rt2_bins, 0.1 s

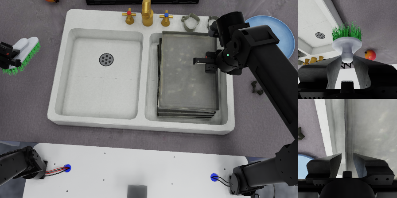R 326 -218 119, 21 2 -98, -2 100 2, 26. L 287 344 222, 51 -21 -83, 35 94 -3, 23. Camera -14 -32 816, 31 2 -95, 7 -100 1

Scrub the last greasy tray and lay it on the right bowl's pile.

0 131 127 134 128 128 129 178 128 128 128 128 128 128 255
